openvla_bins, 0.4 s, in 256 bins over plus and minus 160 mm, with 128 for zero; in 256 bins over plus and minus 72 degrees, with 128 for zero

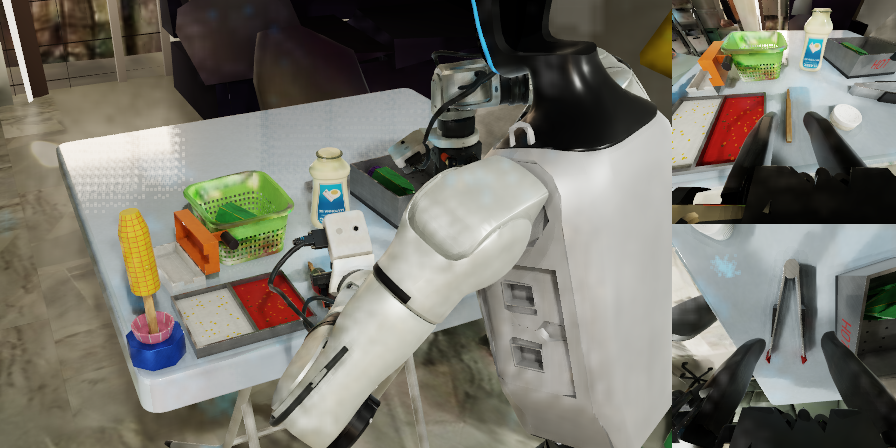R 169 -33 1090, 7 87 48, -20 -46 86, 70. L -5 63 956, -27 -11 96, 96 -15 25, 25. Camera 571, 0 -87 -48

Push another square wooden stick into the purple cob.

130 159 142 128 129 128 230 128 128 128 128 128 128 81
